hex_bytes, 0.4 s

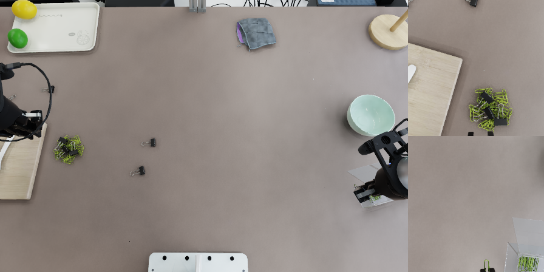R 403 669 94, 1 100 0, 92 0 39, 7. L -440 642 237, 0 100 0, 97 0 26, 18. Camera 785, 1 94 34, 100 -1 0

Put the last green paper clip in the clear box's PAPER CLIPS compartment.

773977AD08028078CEECC800800800800800800CCA
